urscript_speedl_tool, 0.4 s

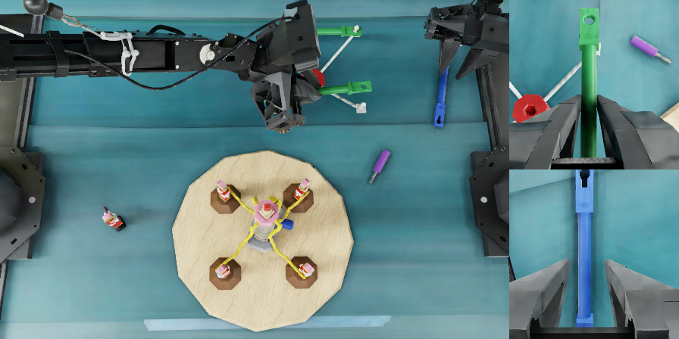R 360 725 398, -10 91 -41, -98 -1 22, 27. L 99 625 312, 78 62 6, 9 -2 -100, 11. Camera 775, 1 96 28, 100 -1 0

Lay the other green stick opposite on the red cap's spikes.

speedl(in_tool([0.000, 0.000, 0.000, 0.00, 0.00, 0.00]), a=5) # right
rq_move(153) # right
speedl(in_tool([-0.029, 0.000, 0.055, -0.09, -0.09, 0.14]), a=5) # left
rq_move(254) # left
